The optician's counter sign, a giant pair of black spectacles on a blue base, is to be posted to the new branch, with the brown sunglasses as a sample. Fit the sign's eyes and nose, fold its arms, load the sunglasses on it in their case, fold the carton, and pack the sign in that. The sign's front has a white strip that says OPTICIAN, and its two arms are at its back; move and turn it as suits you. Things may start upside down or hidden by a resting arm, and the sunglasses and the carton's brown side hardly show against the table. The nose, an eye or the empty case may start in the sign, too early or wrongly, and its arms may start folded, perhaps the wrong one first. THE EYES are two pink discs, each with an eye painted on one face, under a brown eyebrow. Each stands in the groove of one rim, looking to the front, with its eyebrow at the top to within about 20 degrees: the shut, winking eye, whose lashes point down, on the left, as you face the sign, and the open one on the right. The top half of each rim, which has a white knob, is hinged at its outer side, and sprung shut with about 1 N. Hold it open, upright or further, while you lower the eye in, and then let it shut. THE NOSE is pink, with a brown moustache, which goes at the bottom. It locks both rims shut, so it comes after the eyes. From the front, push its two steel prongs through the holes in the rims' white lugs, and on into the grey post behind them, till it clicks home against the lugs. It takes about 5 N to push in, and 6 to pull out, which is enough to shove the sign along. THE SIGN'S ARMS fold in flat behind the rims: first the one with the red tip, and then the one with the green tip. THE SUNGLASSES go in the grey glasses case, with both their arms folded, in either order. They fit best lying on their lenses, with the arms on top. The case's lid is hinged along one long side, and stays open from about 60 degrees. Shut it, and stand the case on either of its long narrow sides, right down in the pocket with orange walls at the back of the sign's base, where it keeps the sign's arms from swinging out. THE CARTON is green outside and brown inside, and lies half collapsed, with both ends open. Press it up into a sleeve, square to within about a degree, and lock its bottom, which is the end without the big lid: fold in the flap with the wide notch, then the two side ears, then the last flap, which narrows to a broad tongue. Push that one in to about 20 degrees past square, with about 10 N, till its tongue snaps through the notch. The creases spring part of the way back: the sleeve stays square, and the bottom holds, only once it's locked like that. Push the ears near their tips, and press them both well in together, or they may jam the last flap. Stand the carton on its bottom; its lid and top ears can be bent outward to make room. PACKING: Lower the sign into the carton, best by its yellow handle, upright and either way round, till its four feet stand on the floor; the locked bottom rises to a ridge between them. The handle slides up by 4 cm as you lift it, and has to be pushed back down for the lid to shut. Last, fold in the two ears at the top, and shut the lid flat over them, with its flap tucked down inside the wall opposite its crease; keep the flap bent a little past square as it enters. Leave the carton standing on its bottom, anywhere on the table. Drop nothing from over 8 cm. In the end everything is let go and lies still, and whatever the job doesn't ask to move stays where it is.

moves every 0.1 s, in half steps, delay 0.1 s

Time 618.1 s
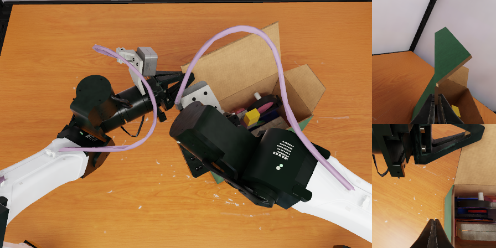C567 R504649307470577557588500547000 L503648336588500547541454422003

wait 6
R500514500
R499528502
R504552506
R508574508
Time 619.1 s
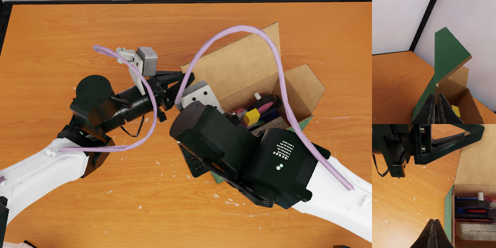C567 R504650307470577557588500547000 L503648336588500547541454422003

R525558518
R539524526506498507500
R552498536509496510500
R560498537508496508500
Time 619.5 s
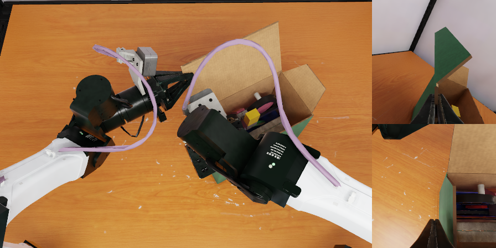C567 R509659310473579556589499545000 L503648336588500547541454422003

R556522531505494502500
R547546527504492500500
R534560517503490499500
R524558511503492499500
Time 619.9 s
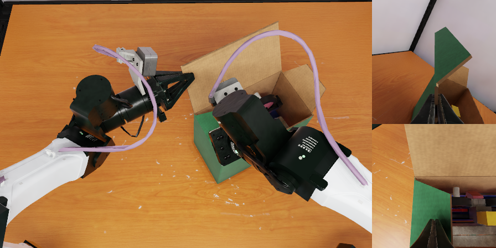C567 R518661315471577557590501544000 L503648336588500547541454422003

R509538504503492499500
R504522500503494499500
R511492500502494501500
R521472503
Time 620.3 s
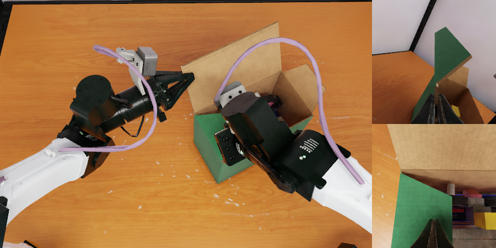C567 R520666317471577557589500545000 L503648336588500547541454422003

R547438512
R566408518
R576414525503494499500
R580440522501490498500
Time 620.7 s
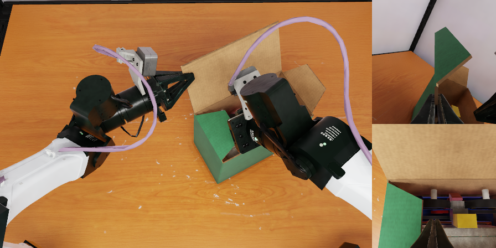C567 R527657321472576559590501543000 L503648336588500547541454422003

R575474518498488495500
R549492508495486496500
R543486512499484497500
R546482520500484500500
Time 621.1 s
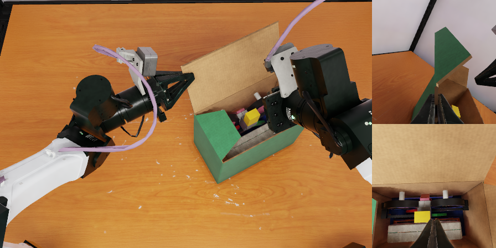C567 R540652327475576559592499540000 L503648336588500547541454422003

R559480530500486500500
R547488527500488500500
R541494525498486499500
R541496525498484499500
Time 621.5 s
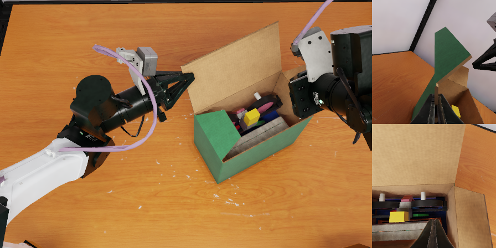C567 R550648332475576560592499540000 L503648336588500547541454422003

R555490533499486502500
R568494539502488501500
R564500537502486501500
R550506531499484502500
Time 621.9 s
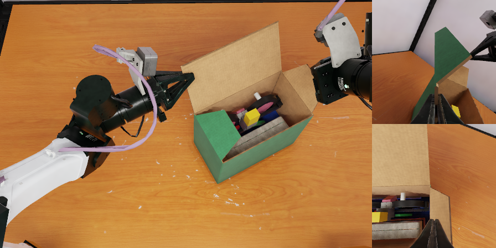C567 R562647338475577559591498541000 L503648336588500547541454422003

R533522524501484503500
R519540517501484503500
R501560507503486503500
R491578505503488503500
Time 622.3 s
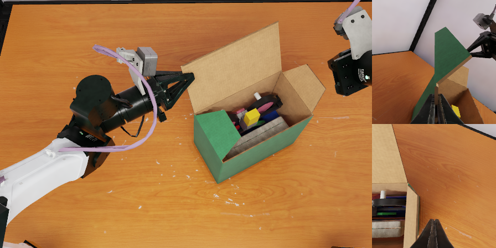C567 R570649342474577558591498543000 L503648336588500547541454422003

R471566496503490503500
R457534490507492503500
R440498482512492503500
R425480471512494503500
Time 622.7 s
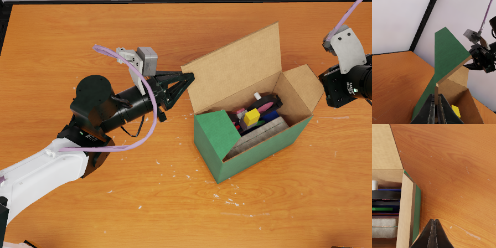C567 R568661341472579554589500545000 L503648336588500547541454422003

R423488466509498504500
R425506462504502506500
R437534465500504504500
R446552469499504506500
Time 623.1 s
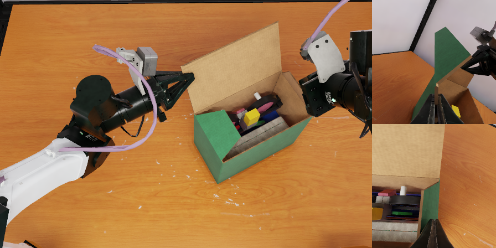C567 R556658336471577557587498548000 L503648336588500547541454422003

R461556479500504504500
R470556484500504504500
R483540490
R488526493
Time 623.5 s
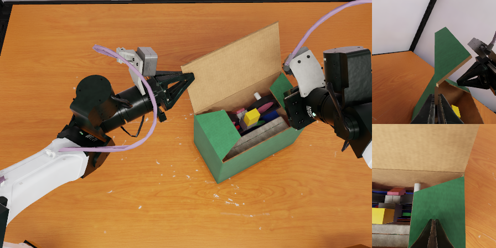C567 R551665333471577557588498547000 L503648336588500547541454422003

R482492486
R475466478
R465434456502498505500
R461406439504500506500
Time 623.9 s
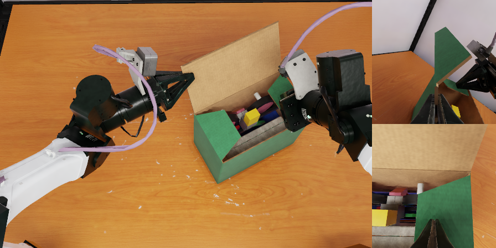C567 R549666333472577557589498546000 L503648336588500547541454422003

R470414419509502509500
R483440405510502511500
R497474413507504510500
R503498414505506509500
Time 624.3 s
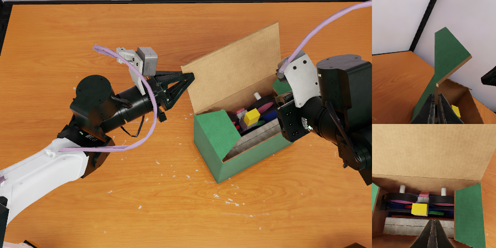C567 R543651324467572561587498549000 L503648336588500547541454422003

R501510413504504506500
R499516423502504505500
R502508426506504507500
R503506440506506507500
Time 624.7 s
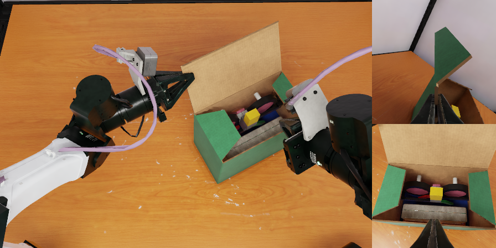C567 R542646309463565566587499549000 L503648336588500547541454422003

R502514446503506503500
R502516455501506503500
R506518468499508502500
R507522475500508500500
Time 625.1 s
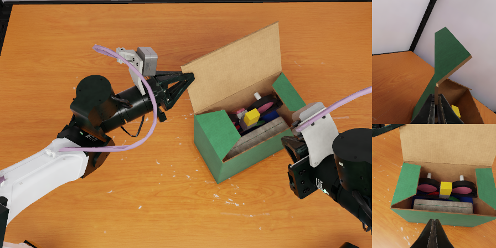C567 R542644300460560569587500550000 L503648336588500547541454422003

R507522479498508499500
R506520481498506499500
R505520483498506499500
R505518485500506500500
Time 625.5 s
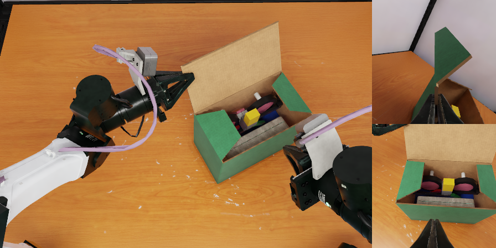C567 R542643296460559571587500549000 L503648336588500547541454422003

R503518484
R505520489
R506522496499506497500
R504524500497506497500
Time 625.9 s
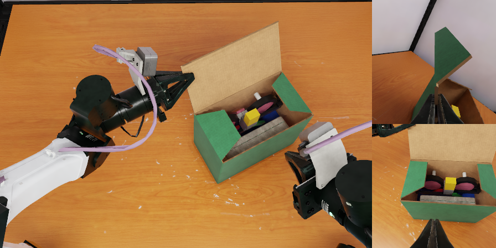C567 R542642294459557572587501549000 L503648336588500547541454422003

R502522501
R500522500
R502520501
R500520500
